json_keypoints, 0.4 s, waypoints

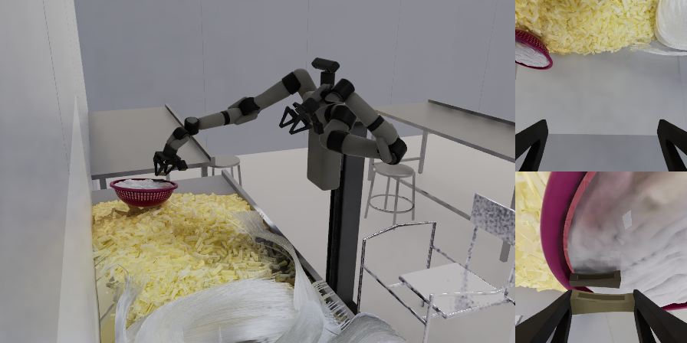R 680 -167 254, 38 -14 -91, 79 55 25, 49. L 274 252 522, 77 0 -64, -1 100 -1, 89. Camera 899 1707 932, -31 -89 -34, -94 33 0
{"right": {"points": [633.5, -149.8, 363.2, 652.4, -185.8, 245.1, 707.1, -147.6, 262.3]}, "left": {"points": [181.0, 252.8, 598.2, 273.3, 306.9, 521.1, 273.9, 197.6, 522.7]}}

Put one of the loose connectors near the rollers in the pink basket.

{"right": {"points": [635.5, -135.3, 350.5, 656.6, -166.2, 232.8, 702.1, -133.1, 246.6]}}
